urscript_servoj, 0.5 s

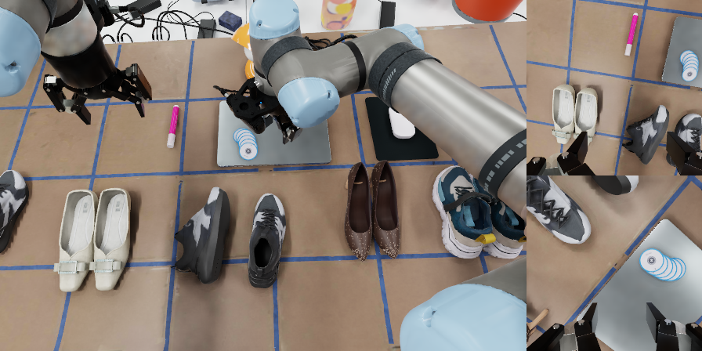R joints 111 -63 82 -109 -91 -109, 576 -18 150, 0 -2 -100, 76 65 -1, 58. L joints -88 -93 -87 -92 93 -8, 509 268 326, -4 5 -100, 16 -99 -6, 87. Camera 161 -1 815, 42 3 -91, -2 -100 -4
servoj([1.9338, -1.0971, 1.4290, -1.8966, -1.5881, -1.9067]) # right
rq_move(88) # right
servoj([-1.5442, -1.6263, -1.5263, -1.6029, 1.6152, -0.1438]) # left
rq_move(0) # left

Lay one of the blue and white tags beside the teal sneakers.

servoj([2.0232, -0.9066, 1.3461, -2.0096, -1.5843, -2.6670]) # right
